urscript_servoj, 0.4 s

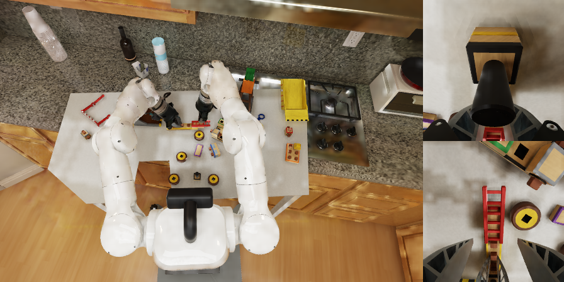R joints 30 -96 -73 -41 -86 -10 -76, 553 -18 113, 0 21 -98, -100 -2 0, 54. L joints -21 -78 68 -45 86 3 71, 552 74 47, -2 -50 -87, 100 1 -3, 13. Camera -117 -39 1085, 48 -3 -88, -3 -100 2
servoj([0.5279, -1.6716, -1.2817, -0.7227, -1.5033, -0.1807, -1.3347]) # right
rq_move(96) # right
servoj([-0.3649, -1.3599, 1.1877, -0.7810, 1.5044, 0.0603, 1.2315]) # left
rq_move(216) # left

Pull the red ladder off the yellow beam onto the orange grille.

servoj([0.4554, -1.6984, -1.2770, -0.6629, -1.5015, -0.1927, -1.3264]) # right
rq_move(98) # right
servoj([-0.3587, -1.3603, 1.1873, -0.7794, 1.5032, 0.0604, 1.2310]) # left
rq_move(255) # left
